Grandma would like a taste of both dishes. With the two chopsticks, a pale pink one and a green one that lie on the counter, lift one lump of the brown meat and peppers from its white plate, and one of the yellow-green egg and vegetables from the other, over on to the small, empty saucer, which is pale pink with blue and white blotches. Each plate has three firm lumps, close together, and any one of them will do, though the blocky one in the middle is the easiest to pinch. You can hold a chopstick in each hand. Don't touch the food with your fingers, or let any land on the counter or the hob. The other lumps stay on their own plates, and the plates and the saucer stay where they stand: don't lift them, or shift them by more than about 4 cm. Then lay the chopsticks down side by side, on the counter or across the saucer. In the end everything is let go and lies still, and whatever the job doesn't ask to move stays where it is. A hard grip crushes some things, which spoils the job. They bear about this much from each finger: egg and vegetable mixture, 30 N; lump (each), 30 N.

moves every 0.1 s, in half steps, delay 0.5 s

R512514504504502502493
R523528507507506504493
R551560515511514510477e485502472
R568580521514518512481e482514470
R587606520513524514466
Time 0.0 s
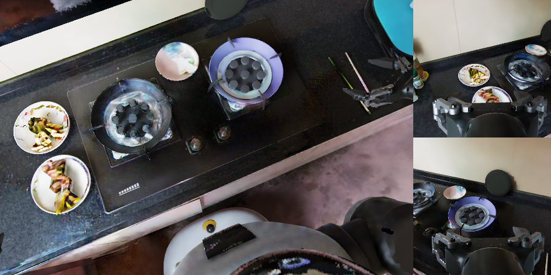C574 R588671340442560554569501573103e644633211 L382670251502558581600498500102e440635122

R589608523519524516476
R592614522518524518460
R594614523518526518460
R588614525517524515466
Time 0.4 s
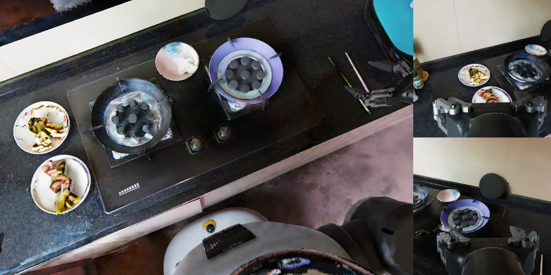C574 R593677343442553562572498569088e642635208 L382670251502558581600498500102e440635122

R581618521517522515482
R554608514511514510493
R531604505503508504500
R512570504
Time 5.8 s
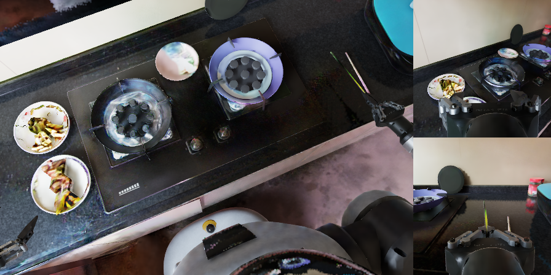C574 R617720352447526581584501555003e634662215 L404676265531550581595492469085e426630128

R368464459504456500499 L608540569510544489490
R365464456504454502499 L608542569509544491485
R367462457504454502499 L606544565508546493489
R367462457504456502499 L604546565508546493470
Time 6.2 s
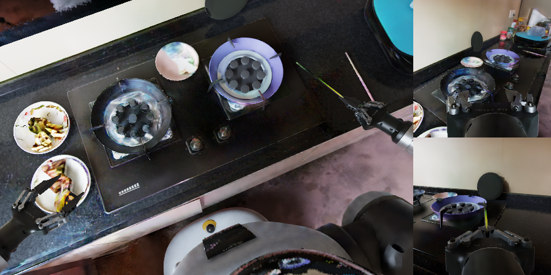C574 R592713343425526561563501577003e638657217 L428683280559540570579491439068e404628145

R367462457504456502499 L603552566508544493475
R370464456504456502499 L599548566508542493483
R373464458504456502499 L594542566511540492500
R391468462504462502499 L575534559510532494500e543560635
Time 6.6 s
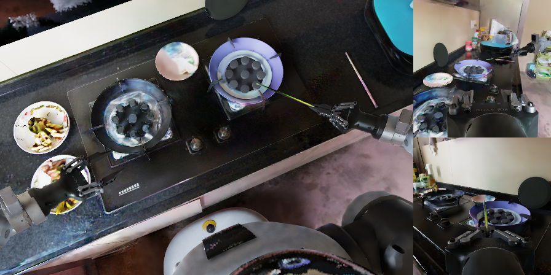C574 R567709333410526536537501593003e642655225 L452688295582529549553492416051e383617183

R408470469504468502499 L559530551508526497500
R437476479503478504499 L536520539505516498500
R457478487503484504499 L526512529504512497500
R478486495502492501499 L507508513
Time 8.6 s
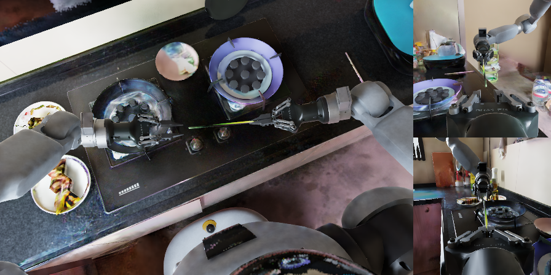C574 R528700319404526491491500600003e644657252 L484701315598517508509500400026e391623248

L588498504
L587496502
L564496502e518510523
L547496500e512510515
L524498501501500498495
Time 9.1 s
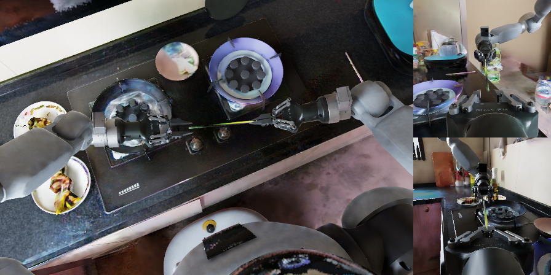C574 R528700319404526491491500600003e644657252 L493701317598517511511500401026e392624251

L513498497501502498495
L503500499500500500492
L502500501500500500492
L503498499500500500492
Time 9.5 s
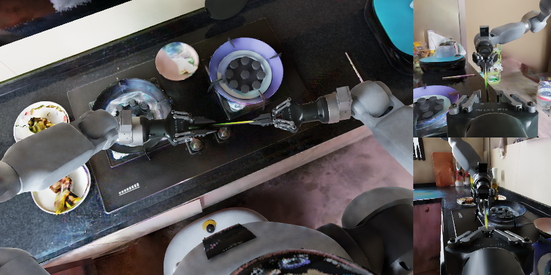C574 R528700319404526491491500600003e644657252 L508701318598517511511500401026e396624256

L503498499500500500492
L503498499500500500494
L500500500500500500495
L500500500500500500495
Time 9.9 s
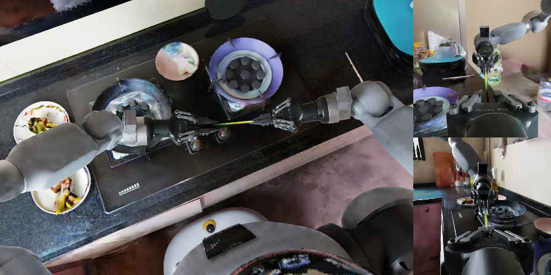C574 R528700319404526491491500600003e644657252 L509701318598517510511500401018e396625257

L500500500500500500495
hold
hold
hold
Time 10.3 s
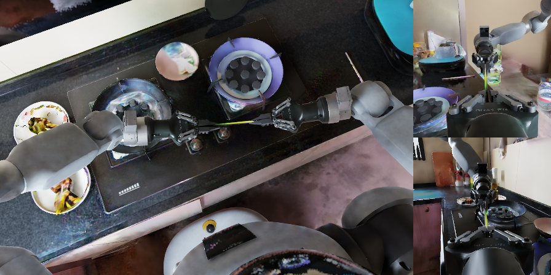C574 R528700319404526491491500600003e644657252 L509701318598516510511500401008e396625257

L499500502500500500506
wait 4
R500500500500500500517
R500500500500500500517
R500500500500500500514
hold
hold
hold
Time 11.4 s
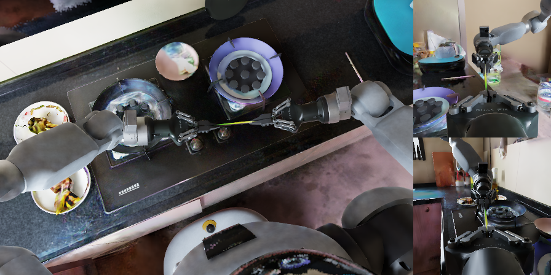C574 R528700319404526491491500600004e644657252 L509701318598516510510500401004e397625257

hold
R513488500
R527478500
R563472512500508500500
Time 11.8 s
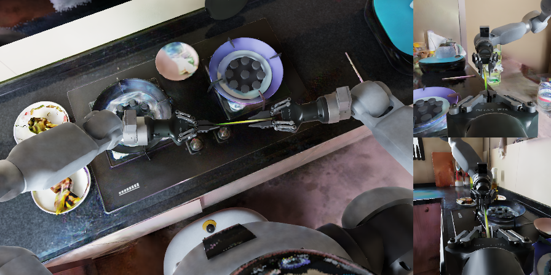C574 R528700319404526491491500600018e644657252 L509701318598517510510500401004e397625257

R593470521500518500500
R616494537500536500500
R625516546500548500500
R632528550498554499500
R631526551500554500500
R631526551500552500500
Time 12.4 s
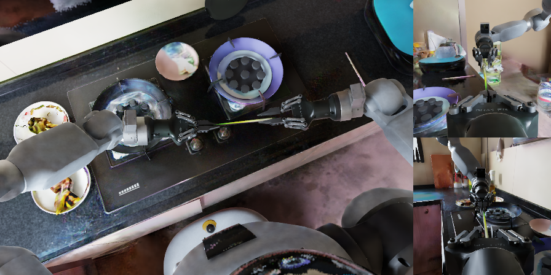C574 R537695321403525495495500600018e645654247 L509701318598517510510500401004e397625257

R632526550498552499500
R632524550500554500500
R630524549500554500500
R631524547499552502500
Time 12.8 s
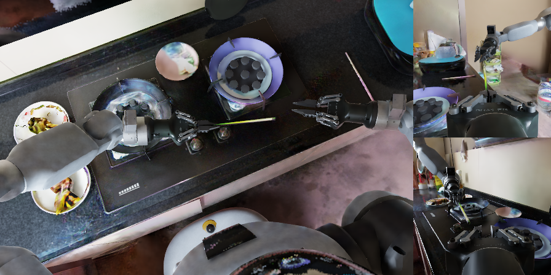C574 R564698332408525531532500595018e642654225 L509701318598517510510500401004e397625257

R630522549500552500500
R630528549500552500500
R625530546500550500500
R615552539500540500500
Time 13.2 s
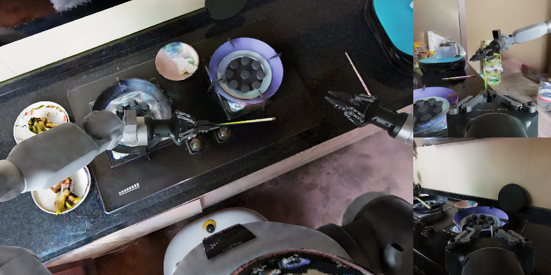C574 R591703343426525563565500576018e636657213 L509701318598517510510500401004e397625257

R601570531500532500500
R573584520499518502500
R546586508499506502500
R529566501
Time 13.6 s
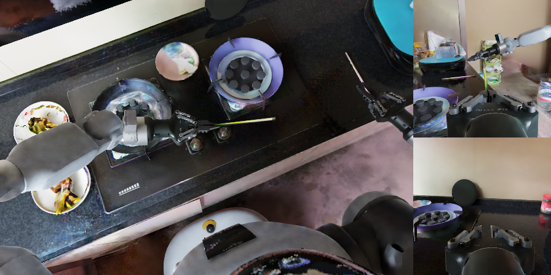C574 R614707352450525583586500552018e631661208 L509701318598517510510500401004e397625257

R520546501
R508520502
R502508501
hold
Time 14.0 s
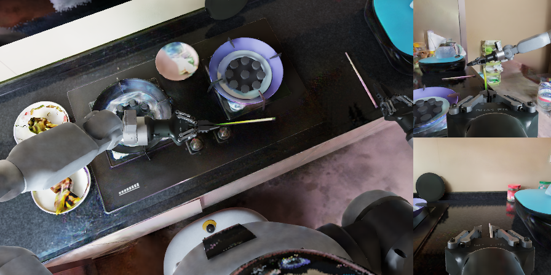C574 R632722358466524591594500535018e628669212 L509701318598517510510500401004e397625257

hold
R496512507
R495524513
R494536517
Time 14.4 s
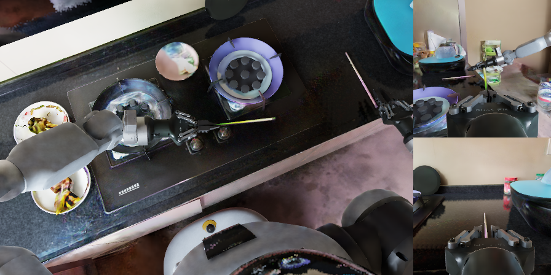C574 R635727358467524591594501534018e627671216 L509701318598517510510500401004e397625257

R494542520
R497538514
R499528506
R502522501
R500520500
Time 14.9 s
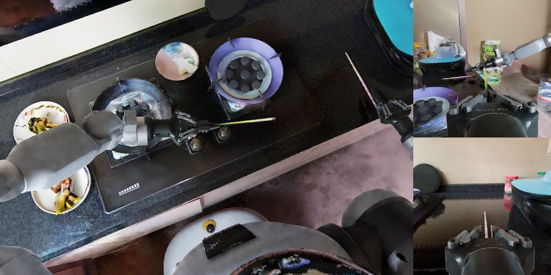C574 R634730360466524591594500535018e627673218 L509701318598517510510500401004e397625257

R500512500500500500482
R500506500500498500482
R500502500500498500489
hold
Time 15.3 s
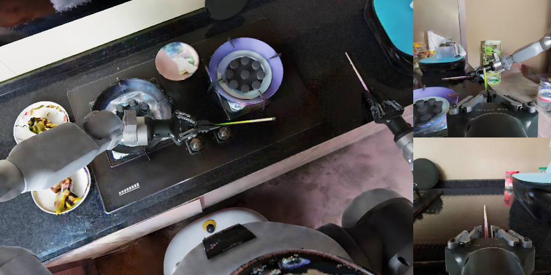C574 R633737362466524591594500535018e626676222 L509701318598517510510500401004e397625257

hold
hold
hold
hold
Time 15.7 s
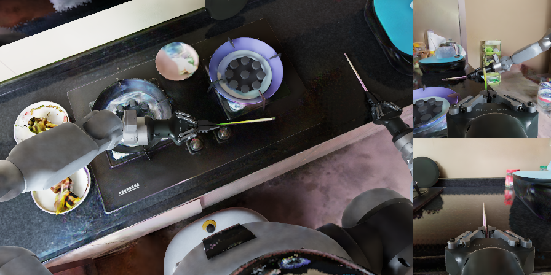C574 R633739362466524591594500535005e626677223 L509701318598517510510500401004e396625257

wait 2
R495484497 L492500498498498499500
R491464495 L482498495496494500500
R480420492 L465498493494488499500
R471386490 L456498489494486499500
R440374490501494498496 L440500485489480499500
R414380487501490498496 L429498481487476498500
R380414488501486498496 L419498479486474497500
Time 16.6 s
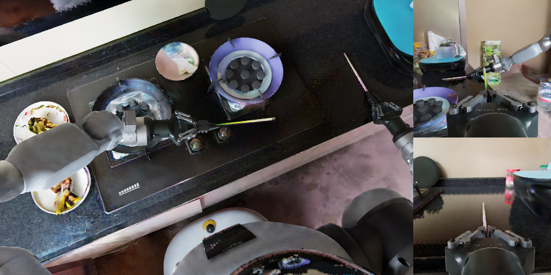C574 R633737361466525591594501535005e627674221 L508701318598516512512499401004e395625255

R361446490499482497496 L419498479484472496500
R350470490497478496496 L416496479486472497500
R350480490499478497496 L417496478486472497500
R349484492499478497496 L416496479486472497500
